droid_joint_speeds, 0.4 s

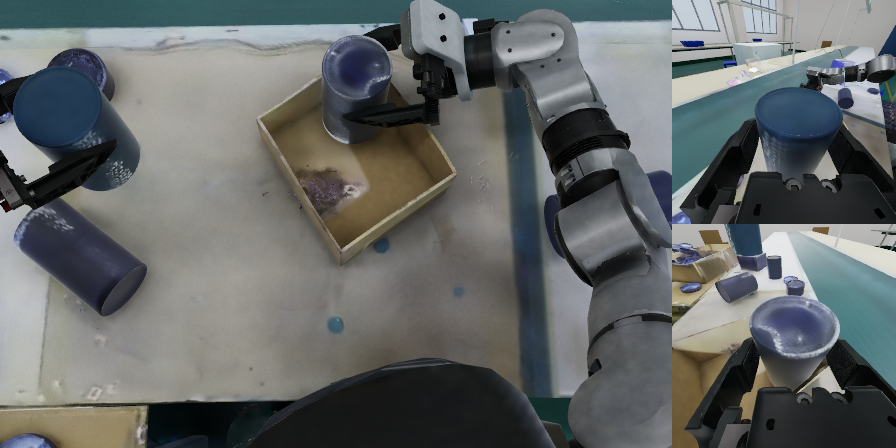R joints -49 -32 14 60 23 -14 76, 357 -106 85, 31 90 -31, 94 -34 -3, 64. L joints -59 59 -41 38 -61 -1 -75, 357 120 206, 26 -95 -18, -96 -26 2, 63. Camera 98 9 717, 21 -8 -97, -35 -94 0

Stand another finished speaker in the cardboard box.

[-0.27, 0.12, -0.03, 0.67, -0.06, -0.36, 0.15, 0.41, 0.00, 0.00, 0.00, 0.00, 0.00, 0.00, 0.00, 0.42]
